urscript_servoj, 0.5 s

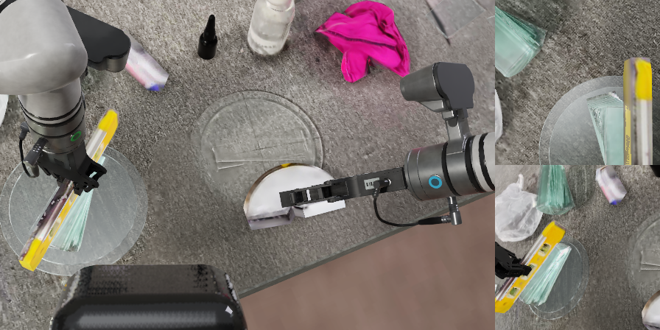R joints 16 81 -66 -103 -81 -106 190, 277 -191 164, 14 66 -74, 35 -73 -59, 62. L joints -74 -91 115 83 105 107 -221, 322 90 98, 0 0 -100, -44 -90 0, 15. Camera 4 4 864, 40 -16 -90, -7 -99 15
servoj([0.2715, 1.4094, -1.1535, -1.7918, -1.4179, -1.8446, 3.3114]) # right
rq_move(2) # right
servoj([-1.2955, -1.5845, 2.0078, 1.4444, 1.8255, 1.8745, -3.8653]) # left
rq_move(193) # left

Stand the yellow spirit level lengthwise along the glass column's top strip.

rq_move(0) # right
servoj([-1.2677, -1.5742, 2.0152, 1.4584, 1.8314, 1.8624, -3.8349]) # left
rq_move(255) # left
